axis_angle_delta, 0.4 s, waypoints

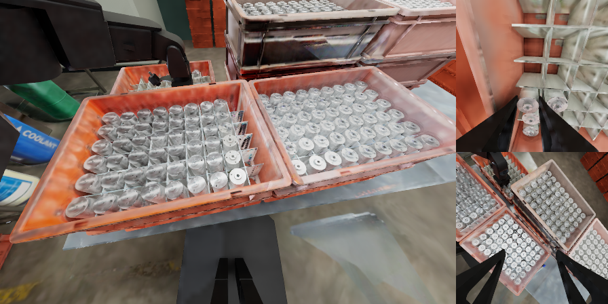R 532 -253 527, 45 33 -83, 81 -55 22, 84. L 655 187 96, -8 3 -100, 98 17 -8, 34. Base. Camera 218 25 444, 50 0 -87, 0 -100 0

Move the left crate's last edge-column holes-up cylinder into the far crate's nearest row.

right position: 0.0 0.0 0.0; rotation: 0.08 0.89 -0.45 0.1; gripper: 8.4
left position: 0.1 0.1 -0.7; rotation: -0.82 -0.54 0.19 0.4; gripper: 1.8
base: 0.0 0.0 0.0
